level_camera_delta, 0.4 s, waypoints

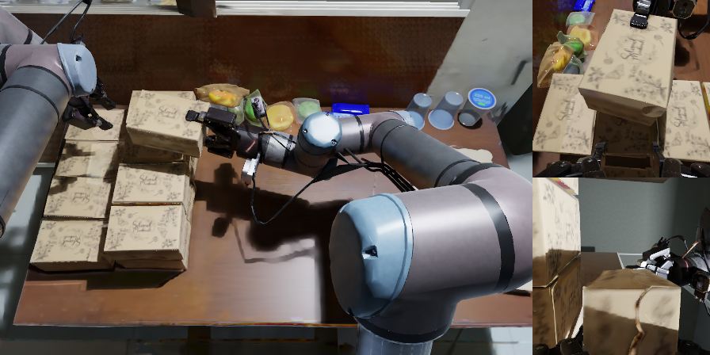R -158 729 533, -96 -9 26, 8 -100 -2, 73. L -329 701 536, 42 91 2, 5 0 -100, 49. Camera 947, 1 87 49, 100 -1 0

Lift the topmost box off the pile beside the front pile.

R500502500500500500501 L500500500500500500501
